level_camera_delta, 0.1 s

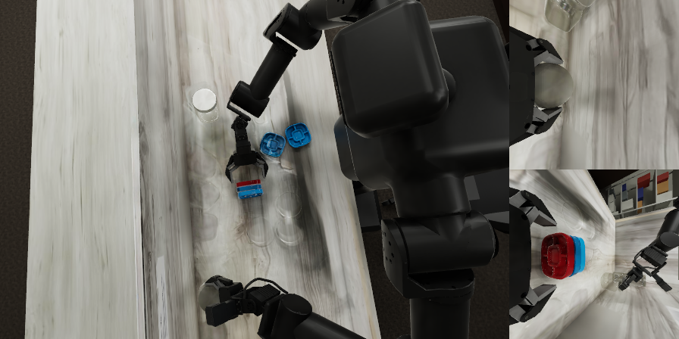R -17 978 138, 14 42 -90, -99 0 -15, 107. L -133 908 -228, -75 64 -15, -19 1 98, 86. Camera 1024, 0 98 19, 100 0 0

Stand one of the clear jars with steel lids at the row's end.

R498494515501500500500 L500500500500500500488
